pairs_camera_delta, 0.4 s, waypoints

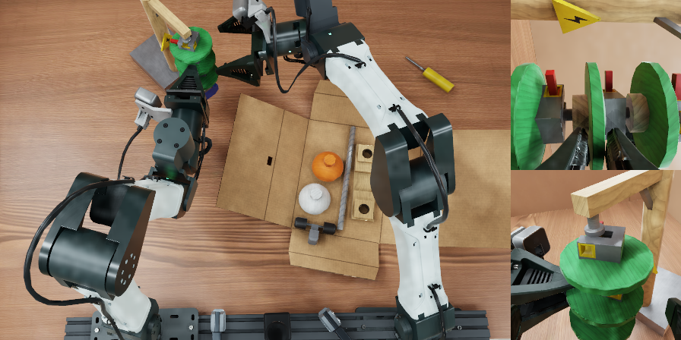R -57 -220 795, -96 9 25, 2 -91 40, 94. L -118 -181 826, 6 -94 34, -5 -34 -94, 9. Camera 890, -5 -32 -95

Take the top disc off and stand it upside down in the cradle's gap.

R: position x=-57 y=-11 z=+6 rotation rx=+0.7 ry=+7.1 rz=+10.3 grip=+1 | L: rotation rx=-0.1 ry=+0.0 rz=+0.0 grip=-9
